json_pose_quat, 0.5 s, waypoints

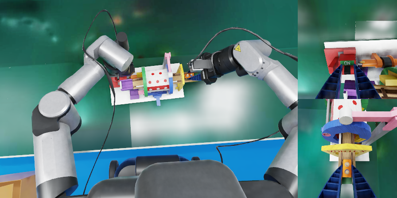R 418 -173 135, -2 54 -84, 100 5 1, 20. L 452 125 79, 0 0 -100, 5 -100 0, 24. Camera 184 21 1071, 15 -1 -99, -6 -100 0
{"right": {"position": [0.418, -0.173, 0.135], "rotation": [0.204, -0.659, -0.697, -0.197], "gripper": 0.020}, "left": {"position": [0.452, 0.125, 0.079], "rotation": [0.001, -1.000, -0.026, 0.000], "gripper": 0.024}}

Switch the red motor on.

{"right": {"gripper": 0.013}, "left": {"position": [0.450, 0.126, 0.079], "rotation": [0.002, -1.000, -0.025, 0.001], "gripper": 0.023}}
